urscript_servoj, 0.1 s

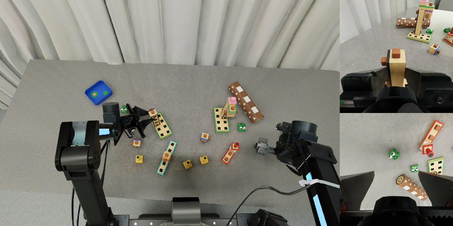R joints -19 72 46 -46 0 0, 246 -334 193, 28 -8 -96, 32 95 1, 79. L joints 2 124 56 19 54 -136, 431 126 121, 41 -79 -46, -89 -46 -1, 32. Camera 55 30 936, 43 1 -90, -1 -100 -2
servoj([-0.3240, 1.2620, 0.8096, -0.8055, 0.0022, 0.0020]) # right
rq_move(15) # right
servoj([0.0405, 2.1710, 0.9782, 0.3294, 0.9469, -2.3823]) # left
rq_move(159) # left

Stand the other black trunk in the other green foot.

servoj([0.0201, 2.1525, 0.9669, 0.3037, 0.8685, -2.4045]) # left
rq_move(255) # left
